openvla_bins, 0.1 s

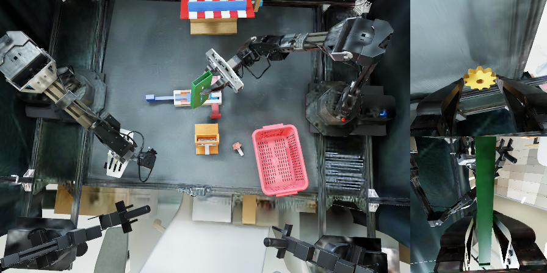R -13 -143 876, -77 63 -6, 63 76 -15, 17. L -307 64 998, -33 16 93, -21 95 -24, 51. Camera 1048, 0 -18 -98

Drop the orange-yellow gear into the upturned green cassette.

128 128 128 128 128 128 8 142 120 113 106 129 127 167
